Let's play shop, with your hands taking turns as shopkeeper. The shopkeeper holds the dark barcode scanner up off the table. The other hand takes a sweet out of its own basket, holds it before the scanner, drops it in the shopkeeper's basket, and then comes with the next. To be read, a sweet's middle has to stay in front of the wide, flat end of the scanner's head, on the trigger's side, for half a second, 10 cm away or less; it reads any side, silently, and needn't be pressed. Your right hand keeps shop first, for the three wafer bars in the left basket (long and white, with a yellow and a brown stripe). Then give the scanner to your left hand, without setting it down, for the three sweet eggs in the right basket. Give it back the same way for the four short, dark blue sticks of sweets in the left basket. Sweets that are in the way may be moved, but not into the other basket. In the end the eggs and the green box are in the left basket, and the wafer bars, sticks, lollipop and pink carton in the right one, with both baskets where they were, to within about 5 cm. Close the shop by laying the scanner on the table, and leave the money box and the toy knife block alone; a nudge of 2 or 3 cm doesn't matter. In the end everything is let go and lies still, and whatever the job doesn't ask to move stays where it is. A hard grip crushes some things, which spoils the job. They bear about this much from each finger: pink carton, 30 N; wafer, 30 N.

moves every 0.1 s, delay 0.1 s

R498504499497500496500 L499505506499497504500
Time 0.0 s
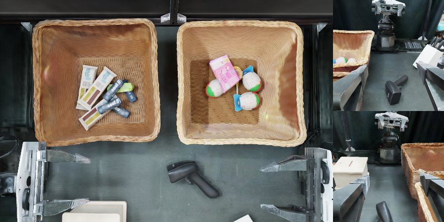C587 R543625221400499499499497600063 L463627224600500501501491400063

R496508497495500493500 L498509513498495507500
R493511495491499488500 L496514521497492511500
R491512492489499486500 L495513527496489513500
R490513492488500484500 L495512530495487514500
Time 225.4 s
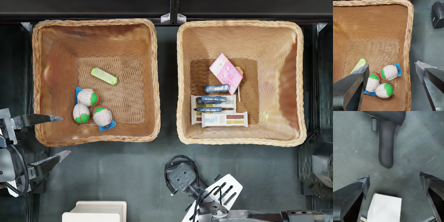C587 R526670207504600501571496571062 L448633246569568525520515403059

R495490501
R495491500
R496491500
R497493500
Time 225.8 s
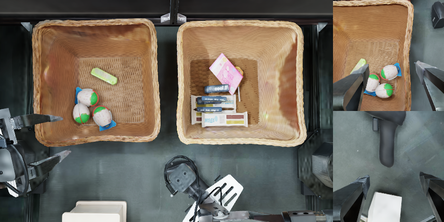C587 R525669207503600500571497571062 L448633246569568525520515403059

R498496500
R498498501
hold
hold
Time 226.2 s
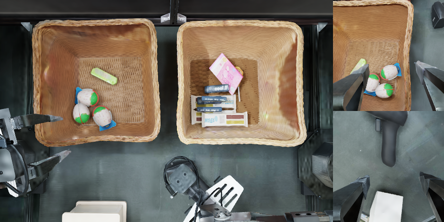C587 R525667206502600500571499571062 L448633246569568525520515403059

hold
hold
hold
hold
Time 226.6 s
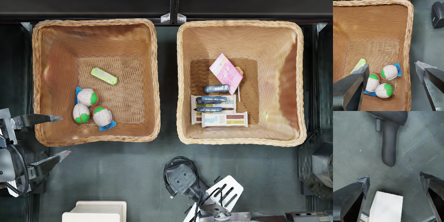C587 R525667206502600500570499571062 L448633246569568525520515403059

hold
hold
hold
hold
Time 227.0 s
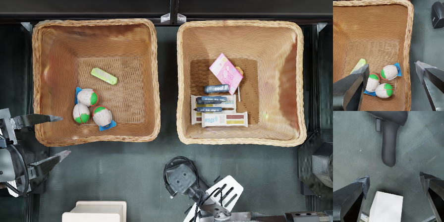C587 R525667206502600500570499571062 L448633246569568525520515403059

hold
hold
hold
hold
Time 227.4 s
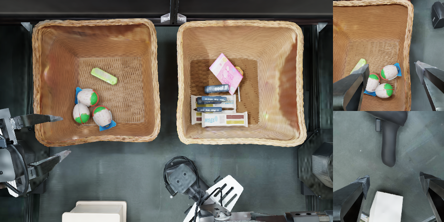C587 R525667207502600500571499571062 L448633246569568525520515403059

done
